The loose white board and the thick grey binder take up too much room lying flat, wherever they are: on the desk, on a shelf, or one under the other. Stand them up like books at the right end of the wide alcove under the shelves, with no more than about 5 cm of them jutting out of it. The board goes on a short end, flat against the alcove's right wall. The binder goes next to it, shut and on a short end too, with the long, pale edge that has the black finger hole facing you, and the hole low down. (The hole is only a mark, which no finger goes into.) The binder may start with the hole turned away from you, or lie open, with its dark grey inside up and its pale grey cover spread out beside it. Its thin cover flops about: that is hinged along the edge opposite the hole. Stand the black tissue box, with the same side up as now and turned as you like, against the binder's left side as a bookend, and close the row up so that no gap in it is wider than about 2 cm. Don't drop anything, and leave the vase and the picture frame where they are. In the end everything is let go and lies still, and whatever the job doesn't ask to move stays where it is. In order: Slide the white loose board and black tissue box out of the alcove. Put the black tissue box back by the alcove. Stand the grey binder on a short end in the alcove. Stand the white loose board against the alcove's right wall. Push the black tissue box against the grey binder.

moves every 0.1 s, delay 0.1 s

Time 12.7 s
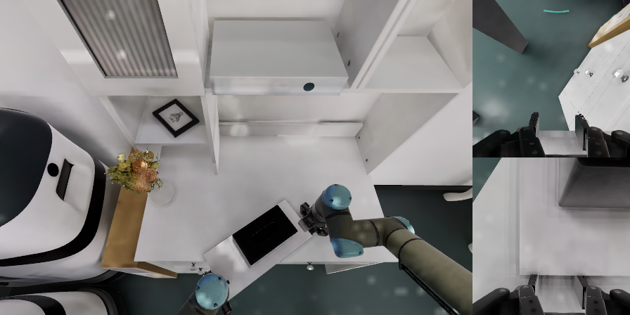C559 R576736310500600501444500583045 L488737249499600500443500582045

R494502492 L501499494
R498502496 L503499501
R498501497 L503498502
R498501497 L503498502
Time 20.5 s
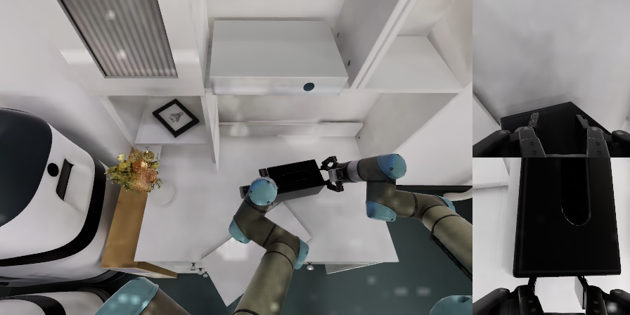C559 R594716361467587535484458589045 L538716352518587545484458589045

R532498546500510501500 L539495568500511499500
R531498547500510501500 L540496567500512499500
R531498546500510500500 L540496566501512498500
R521509539500507501500 L531507553501509499500
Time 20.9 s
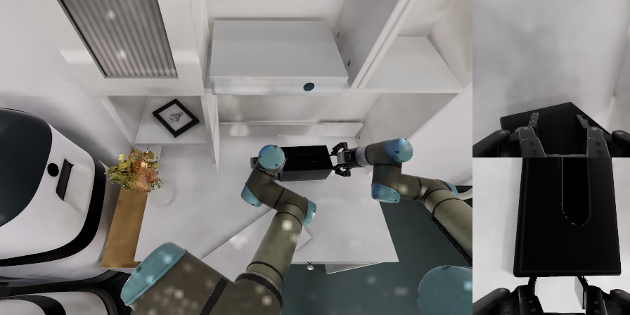C559 R606715376471587539495458591045 L549716374524588542494458591045

R512519531500504501500 L523518540500506499500
R501525517 L512524519
R498521509 L509521508
R495512502 L506511499
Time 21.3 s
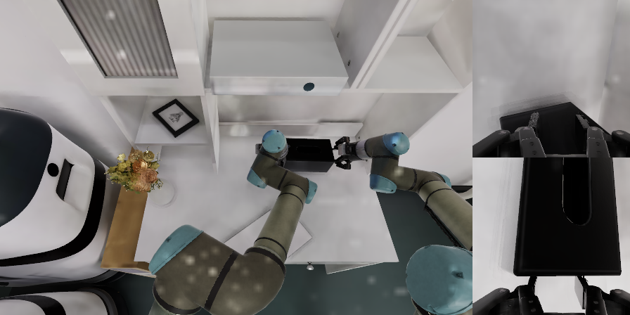C559 R612722386473587540501458591045 L555722387527588540500458591045

R495505501 L506505499
R495500500 L505499499
R495500500 L505499499
R495500500 L505498499
R495500500 L505498499
R495500500 L505498499
R495500500 L505498499
R504497498 L496495497
R514494497 L487492495
